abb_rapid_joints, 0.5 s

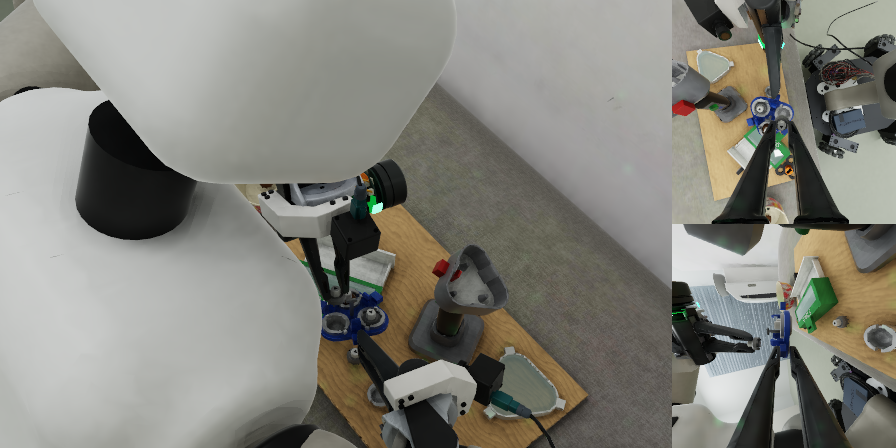R joints -7 -24 31 -3 97 2 40, 183 -12 114, 22 94 -25, -13 -23 -97, 7. L joints -90 39 -109 -18 -63 -19 31, 185 41 155, -16 -48 -86, -98 21 7, 9. Camera -46 -261 819, 34 44 -83, 79 -61 0
T_ROB_R: MoveAbsJ [-7.5,-23.6,31.1,-3.1,96.7,1.9,40.0], vmax, fine, tool0;
T_ROB_R: g_MoveTo 7.3;
T_ROB_L: MoveAbsJ [-89.5,38.8,-108.8,-17.7,-63.1,-19.0,30.8], vmax, fine, tool0;
T_ROB_L: g_MoveTo 8.7;

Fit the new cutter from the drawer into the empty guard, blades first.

T_ROB_R: g_MoveTo 0.0;
T_ROB_L: MoveAbsJ [-88.4,37.8,-109.2,-17.1,-62.2,-18.3,30.4], vmax, fine, tool0;
T_ROB_L: g_MoveTo 0.0;
